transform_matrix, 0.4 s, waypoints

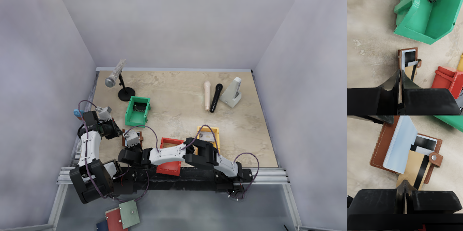R 137 233 25, 68 42 -60, 46 -88 -9, 0. L 217 301 77, 53 -34 -77, 12 -87 47, 2. Camera -161 20 962, 48 -1 -87, 0 -100 1
right matrix: 0.567 0.464 0.681 0.137 0.220 -0.882 0.417 0.233 0.794 -0.087 -0.602 0.025; gripper: 0.000
left matrix: 0.837 0.120 0.534 0.217 0.344 -0.874 -0.343 0.301 0.425 0.471 -0.773 0.077; gripper: 0.002

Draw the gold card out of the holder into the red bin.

right matrix: 0.596 0.486 0.640 0.135 0.286 -0.873 0.396 0.231 0.751 -0.052 -0.659 0.048; gripper: 0.020
left matrix: 0.845 0.126 0.520 0.214 0.346 -0.869 -0.353 0.298 0.408 0.478 -0.778 0.074; gripper: 0.000
